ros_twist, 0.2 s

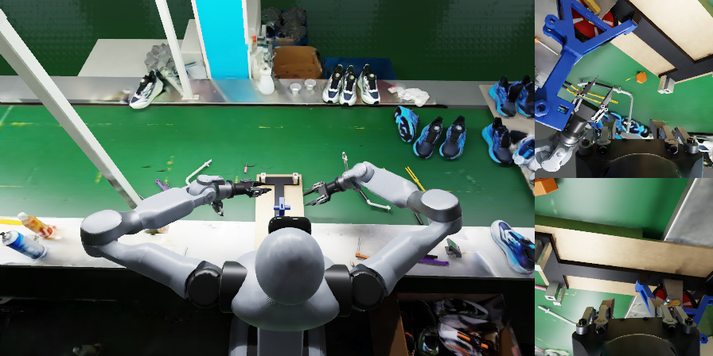R 466 -111 127, -8 75 -66, -98 -16 -7, 48. L 464 66 239, 39 -78 -49, 75 58 -32, 48. Camera -192 33 1330, 54 2 -84, 3 -100 -1

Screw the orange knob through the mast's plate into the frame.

right_twist: {linear: {x: 0.059, y: -0.045, z: -0.036}, angular: {x: -0.37, y: -0.05, z: 0.02}}
right_gripper: {position: 0.049}
left_twist: {linear: {x: 0.013, y: -0.014, z: 0.032}, angular: {x: 0.06, y: 0.18, z: 0.30}}
left_gripper: {position: 0.047}
